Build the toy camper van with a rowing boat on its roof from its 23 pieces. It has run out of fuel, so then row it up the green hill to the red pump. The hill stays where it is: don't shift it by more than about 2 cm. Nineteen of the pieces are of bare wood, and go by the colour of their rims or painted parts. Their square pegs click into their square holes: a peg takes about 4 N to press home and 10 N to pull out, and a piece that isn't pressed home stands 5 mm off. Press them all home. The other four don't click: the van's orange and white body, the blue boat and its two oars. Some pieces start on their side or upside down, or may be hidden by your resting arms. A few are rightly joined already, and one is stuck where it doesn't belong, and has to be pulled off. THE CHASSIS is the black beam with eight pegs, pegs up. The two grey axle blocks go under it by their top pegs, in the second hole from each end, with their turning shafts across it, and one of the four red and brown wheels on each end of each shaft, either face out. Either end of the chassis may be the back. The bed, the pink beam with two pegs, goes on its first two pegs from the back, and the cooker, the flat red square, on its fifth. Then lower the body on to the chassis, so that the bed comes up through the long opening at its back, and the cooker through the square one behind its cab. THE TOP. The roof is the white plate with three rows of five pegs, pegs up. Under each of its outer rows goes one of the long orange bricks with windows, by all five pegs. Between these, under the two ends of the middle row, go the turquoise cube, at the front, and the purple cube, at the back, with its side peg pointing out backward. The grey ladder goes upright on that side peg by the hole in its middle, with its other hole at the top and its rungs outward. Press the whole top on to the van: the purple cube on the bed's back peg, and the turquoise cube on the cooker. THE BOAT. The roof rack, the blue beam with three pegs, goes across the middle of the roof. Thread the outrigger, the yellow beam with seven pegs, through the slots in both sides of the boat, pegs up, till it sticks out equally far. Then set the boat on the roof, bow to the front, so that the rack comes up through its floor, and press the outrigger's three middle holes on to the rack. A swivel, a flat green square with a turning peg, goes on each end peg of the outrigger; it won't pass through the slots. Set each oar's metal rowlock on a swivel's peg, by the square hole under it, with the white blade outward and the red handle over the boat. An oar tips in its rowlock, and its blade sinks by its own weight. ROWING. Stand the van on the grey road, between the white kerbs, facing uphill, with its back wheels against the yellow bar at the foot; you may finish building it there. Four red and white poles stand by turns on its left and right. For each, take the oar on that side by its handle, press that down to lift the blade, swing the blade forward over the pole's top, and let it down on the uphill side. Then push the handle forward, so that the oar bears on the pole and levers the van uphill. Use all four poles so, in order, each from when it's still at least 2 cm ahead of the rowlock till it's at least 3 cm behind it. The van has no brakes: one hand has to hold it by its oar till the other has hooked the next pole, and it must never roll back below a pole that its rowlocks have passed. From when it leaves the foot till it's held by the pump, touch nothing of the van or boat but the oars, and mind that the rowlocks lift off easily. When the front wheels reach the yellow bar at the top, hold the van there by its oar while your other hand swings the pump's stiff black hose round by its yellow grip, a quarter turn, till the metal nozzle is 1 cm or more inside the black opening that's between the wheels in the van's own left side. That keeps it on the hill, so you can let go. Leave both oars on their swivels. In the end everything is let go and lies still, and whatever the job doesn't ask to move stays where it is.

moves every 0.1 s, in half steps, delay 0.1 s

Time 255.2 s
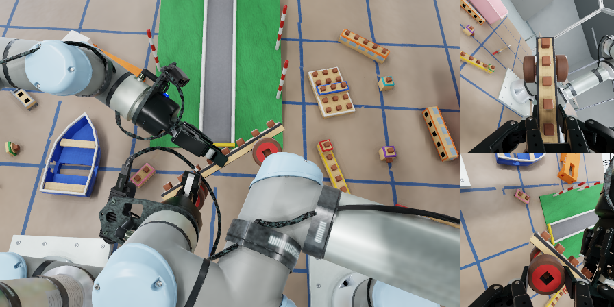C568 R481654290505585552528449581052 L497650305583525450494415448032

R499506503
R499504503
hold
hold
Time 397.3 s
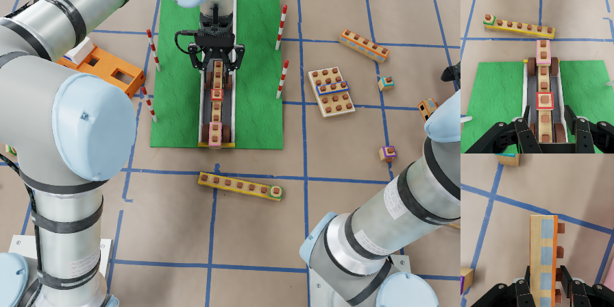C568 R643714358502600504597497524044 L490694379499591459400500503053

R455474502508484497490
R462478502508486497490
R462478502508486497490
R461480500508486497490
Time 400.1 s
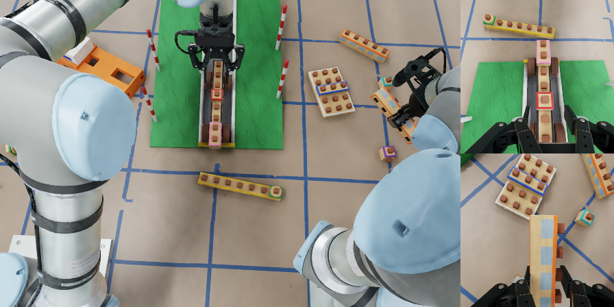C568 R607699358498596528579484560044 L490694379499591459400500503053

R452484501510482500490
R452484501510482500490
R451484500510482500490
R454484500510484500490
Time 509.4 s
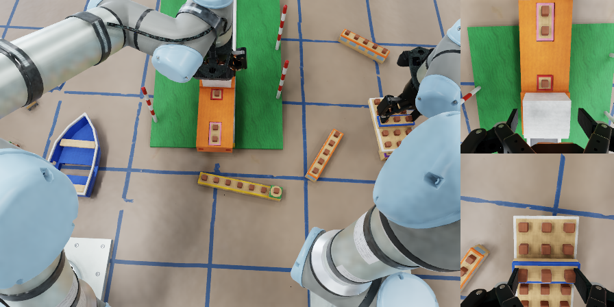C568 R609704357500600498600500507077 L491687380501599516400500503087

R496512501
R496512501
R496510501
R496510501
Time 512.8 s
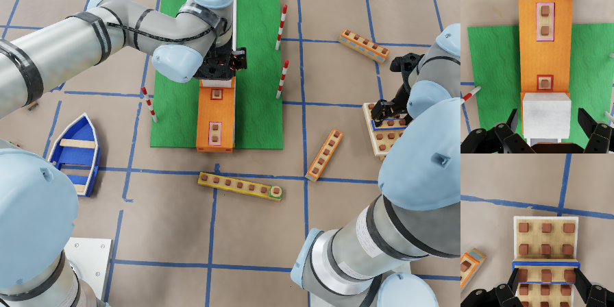C568 R608710357500600497600500507077 L491687380501599516400500503087

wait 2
R500502500
R500504500
R500506500
R500506500
R500508500
R500508500
R500508500
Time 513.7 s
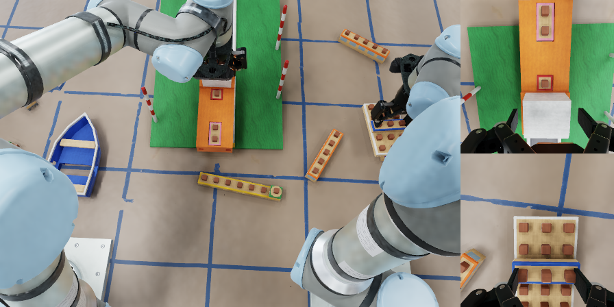C568 R608711357500600497600500507077 L491687380501599516400500503087

R500508500
R499508498
R497508499
R497506499
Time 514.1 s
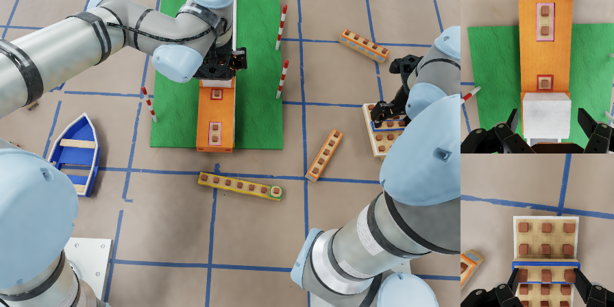C568 R608712357501600497600500507077 L491687380501599516400500503087

R497506499
R497506499
R497504499
R497504499
R497504499
R497504499
R497504499
R497504499
R497504499
R497504499
R497504499
R497504499
R497492499
R497480499
R497468499
R496460508500496500490
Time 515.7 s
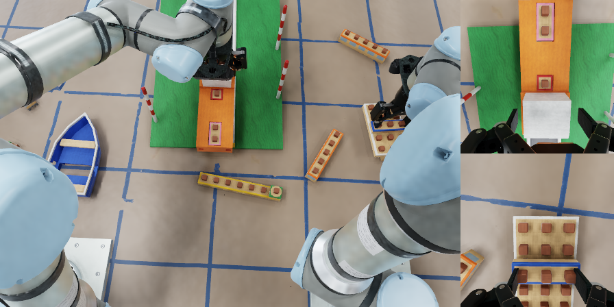C568 R608712357500600497600500507077 L491687380501599516400500503087

R496454519502492499490
R494454526502488499490
R493456529502486499490
R493456532502484499490
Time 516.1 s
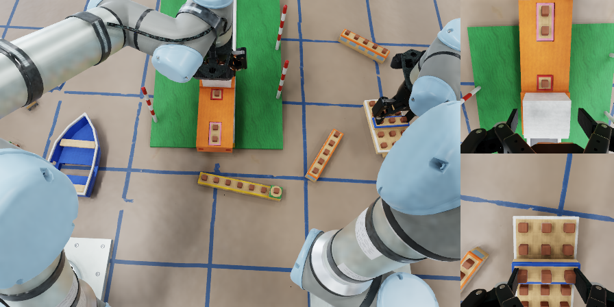C568 R608707358500600497600500509077 L491687380501599516400500503087

R494464526500486500490
R493468529500486500490
R492470535500484500490
R492472537500482500490
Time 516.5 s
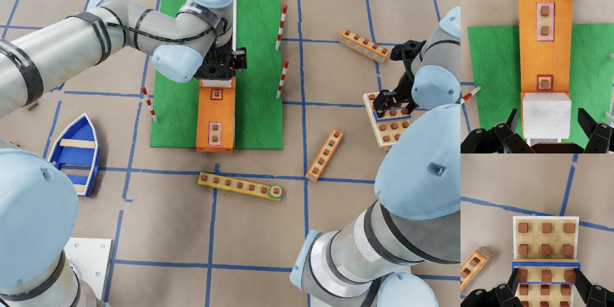C568 R607703362501600497599500515077 L491687380501599516400500503087

R490474541500480500490
R491474543500480500490
R489474544500478500490
R492478537500482500490
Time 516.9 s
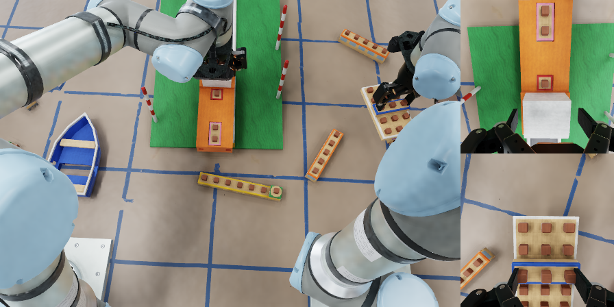C568 R606700366501600497597500523077 L491687380501599516400500503087

R490478538500482500490
R491480540500482500490
R491480543500480500490
R489480544500478500490
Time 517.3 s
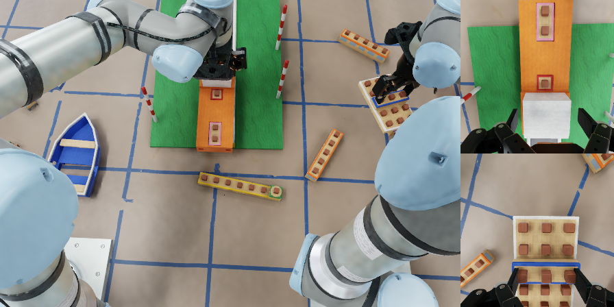C568 R605697371501600497595500531077 L491687380501599516400500503087

R489480547502478499490
R489480547502478499490
R489482547502478499490
R489482547500478500490
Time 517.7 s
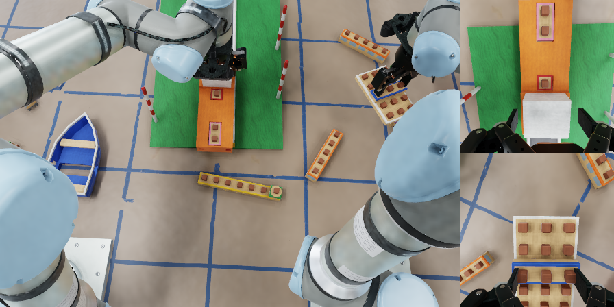C568 R604695376501600497592500538077 L491687380501599516400500503087

R487484548500476500490
R487484548500476500490
R488484550500476500490
R489486547500478500490
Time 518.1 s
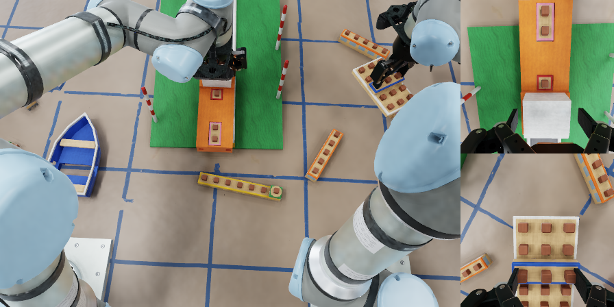C568 R603694381502600497588500547077 L491687380501599516400500503087

R489486547500478500490
R489488547500478500490
R487488548500478500490
R487488548500478500490
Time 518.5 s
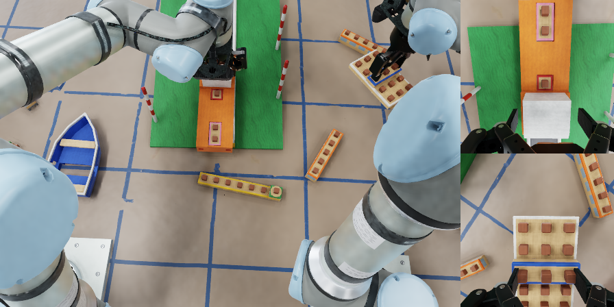C568 R602692387502600497584500555077 L491687380501599516400500503087

R488488550500476500490
R489488547500478500490
R487490548500478500490
R487492548500478500490
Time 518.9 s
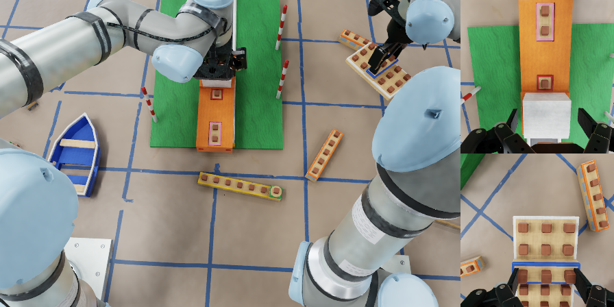C568 R600691392502600497578500562077 L491687380501599516400500503087

R487494548500478500490
R488496550500478500490
R487496548500478500490
R489496547500480500490
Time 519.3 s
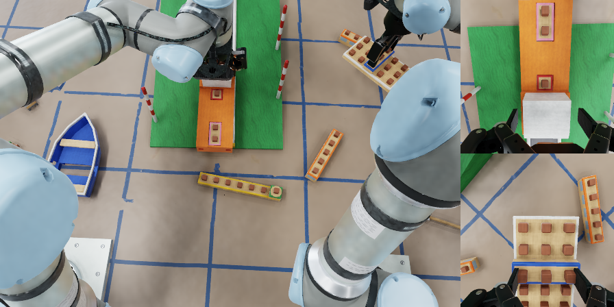C568 R599691398502600498572500569077 L491687380501599516400500503087

R490496538500484500490
R491498536500484500490
R491502533500486500490
R492502530501486502490
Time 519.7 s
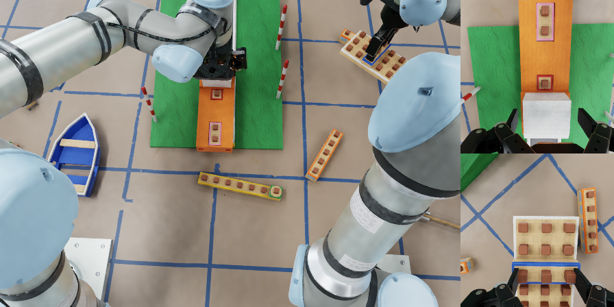C568 R598691403502600498567500574077 L491687380501599516400500503087

R491504528501488502490
R492504527501488502490
R491504526500490500490
R492504523502490499490
